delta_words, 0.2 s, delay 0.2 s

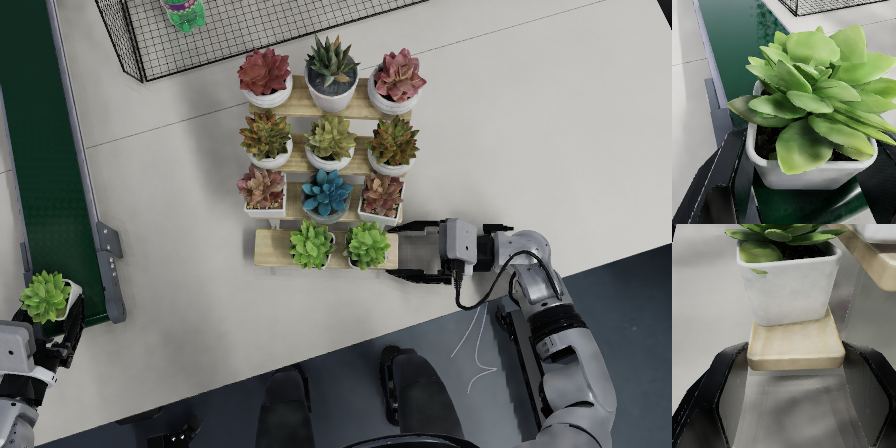R 80 786 147, -98 19 5, 5 1 100, 51. L -351 737 75, 10 36 93, 99 0 -10, 49. Camera 825, 0 97 23, 100 0 0

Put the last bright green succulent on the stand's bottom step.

R tipaway 0 close 42 L right 10 up 18 away 4 cw 1 close 43
